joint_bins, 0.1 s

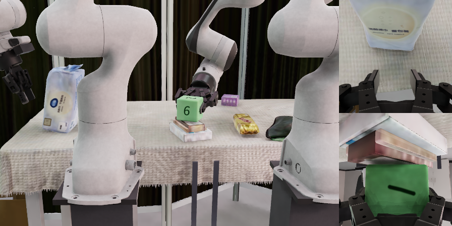R joints -2 37 22 -116 29 95 -18, 308 24 86, -85 37 -37, -40 -92 0, 64. L joints 19 19 27 -123 -26 120 112, 377 560 107, -3 -38 -93, -100 6 0, 43. Camera -817 114 375, 97 -2 -26, -2 -100 0

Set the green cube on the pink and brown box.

128 128 128 128 128 128 128 71 128 128 128 128 128 128 128 128
